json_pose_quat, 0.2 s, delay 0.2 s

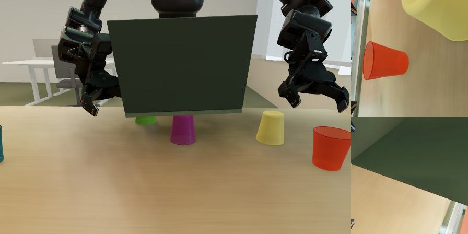R 365 -150 92, 54 58 -61, 73 -68 1, 107. L 413 347 113, 74 -6 -67, 0 100 -9, 107. Camera 916 3 261, -95 -1 -31, -1 100 1
{"right": {"position": [0.365, -0.150, 0.092], "rotation": [0.175, -0.821, -0.359, -0.408], "gripper": 0.107}, "left": {"position": [0.413, 0.347, 0.113], "rotation": [0.407, -0.019, 0.913, -0.039], "gripper": 0.107}}

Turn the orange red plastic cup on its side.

{"right": {"position": [0.362, -0.151, 0.087], "rotation": [0.174, -0.825, -0.357, -0.402]}, "left": {"position": [0.418, 0.348, 0.113], "rotation": [0.425, 0.025, 0.905, -0.012]}}
